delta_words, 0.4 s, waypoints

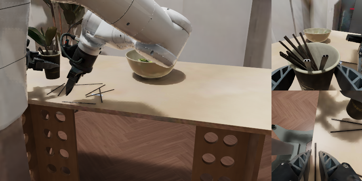R -228 410 982, -47 88 8, 15 -1 99, 15. L -304 347 1095, 88 26 40, 42 0 -91, 63. Camera 450, 0 38 92, 100 0 0

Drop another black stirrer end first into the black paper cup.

R left 2 down 14 tipaway 0 open 1 L down 1 tipaway 0 close 7
